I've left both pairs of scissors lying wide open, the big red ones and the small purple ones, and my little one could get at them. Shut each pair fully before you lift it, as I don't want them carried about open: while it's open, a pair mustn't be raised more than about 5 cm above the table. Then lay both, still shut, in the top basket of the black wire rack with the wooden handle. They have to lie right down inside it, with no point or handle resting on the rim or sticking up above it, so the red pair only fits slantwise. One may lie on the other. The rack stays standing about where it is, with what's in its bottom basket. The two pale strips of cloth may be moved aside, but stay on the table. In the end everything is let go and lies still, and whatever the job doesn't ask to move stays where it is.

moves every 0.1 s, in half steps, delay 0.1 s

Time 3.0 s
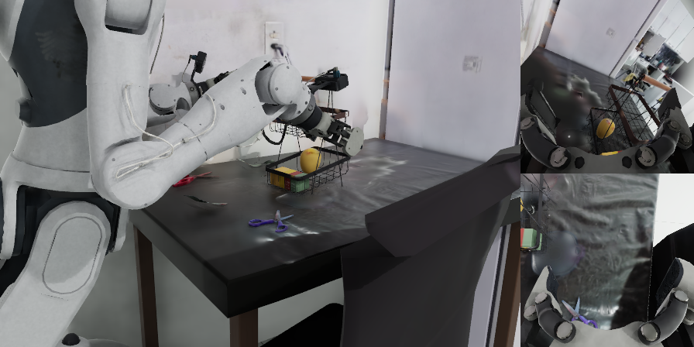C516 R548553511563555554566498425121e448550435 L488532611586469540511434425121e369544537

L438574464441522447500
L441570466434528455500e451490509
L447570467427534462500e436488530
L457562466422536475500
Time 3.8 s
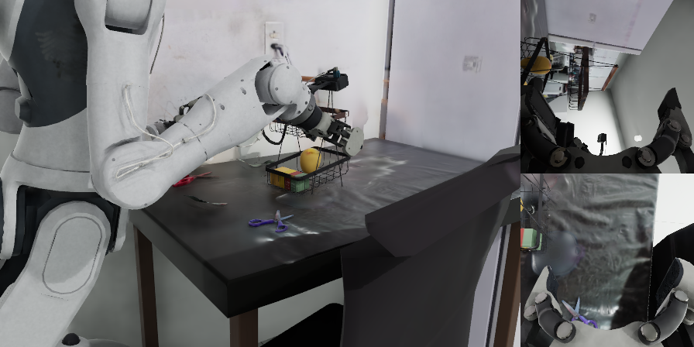C516 R548553511563555554566498425121e448550435 L470552598587480544465411529121e347536540

L468540479409512517500
L466540483416502525500
L466542487423496534500e487478462
L469538486431492539500e510498459
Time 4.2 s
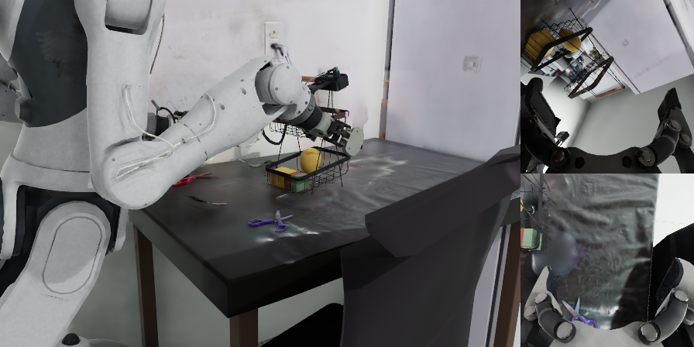C516 R548553511563555554566498425121e448550435 L464561594589524538480445582121e337529537

L469536494441490542500
L474536494450492547500
L479534497457492549500
L483540497461490547500e597558508
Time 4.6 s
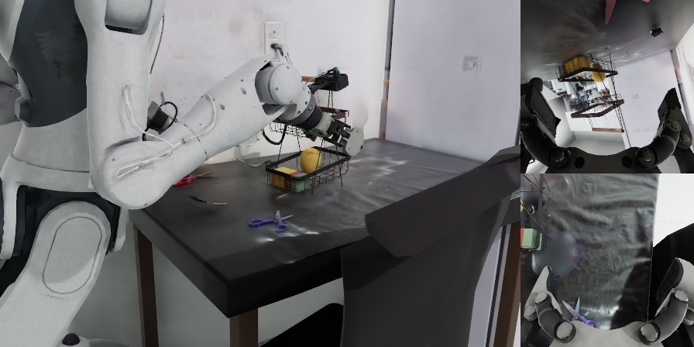C516 R548553511563555554566498425121e448550435 L456574591567572520488483598121e346534533

L486550496461490547500e602556524
L492556498470492536500
L497558501480494526500
L497552498489496515500
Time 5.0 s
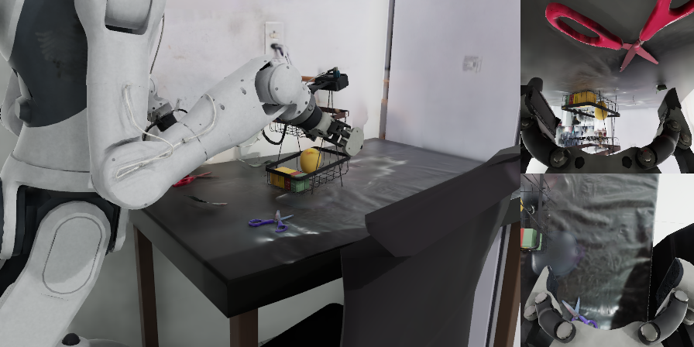C516 R548553511563555554566498425121e448550435 L453585591544589507485500599121e360541537

L504538498495498504500
L501520498e491500516
L501506498e491500516
hold
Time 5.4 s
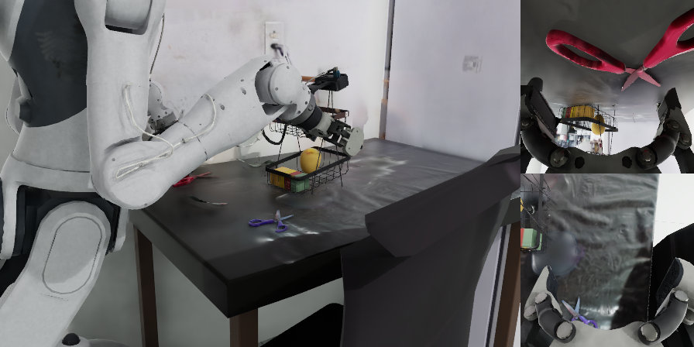C516 R548553511563555554566498425121e448550435 L453591591540591504483503598121e362542539

hold
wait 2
L498504503
L496506507
L493510508499498502500
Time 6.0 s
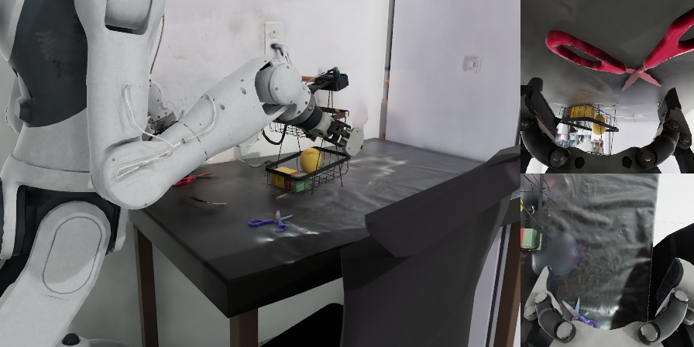C516 R548553511563555554566498425121e448550435 L453592591540591504483503599121e361542540

L496512507
L496512507e488498516
L499512506e486498520
L497516501
